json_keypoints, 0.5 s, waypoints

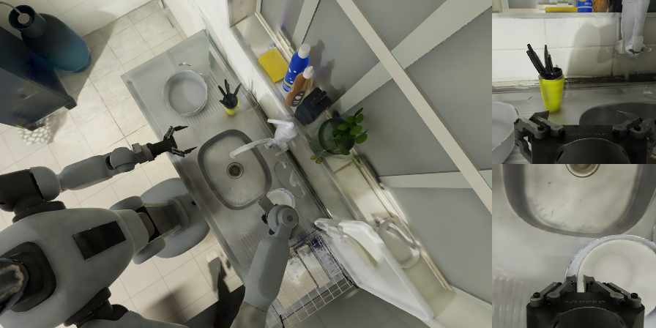R 535 -246 74, -5 -1 -100, 99 14 -5, 11. L 423 223 128, 96 -13 -25, -13 -99 0, 102. Camera 509 -86 1042, 6 8 -99, 85 -53 1
{"right": {"points": [541.1, -245.8, 194.3, 519.9, -248.7, 75.1, 550.9, -244.2, 73.7]}, "left": {"points": [308.1, 238.1, 158.2, 415.4, 162.6, 128.1, 431.3, 283.3, 128.1]}}

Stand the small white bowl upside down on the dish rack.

{"right": {"points": [542.0, -246.4, 195.1, 525.1, -248.7, 75.9, 544.9, -246.0, 74.7]}}
